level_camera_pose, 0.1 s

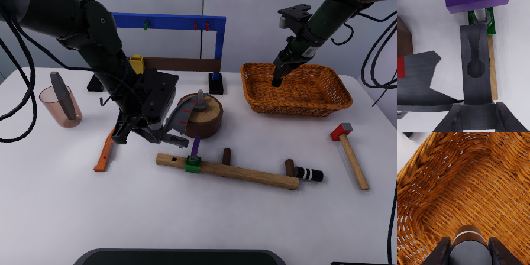R 230 319 497, -21 94 25, 78 0 63, 26. L -79 346 297, 33 94 -6, -24 2 -97, 24. Camera 439, 2 76 65, 100 -3 0
R558580374479594525578500563026 L480586324533594494476502403024

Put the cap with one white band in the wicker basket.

R566581378479594526578500562000 L480586324533594494476502403000
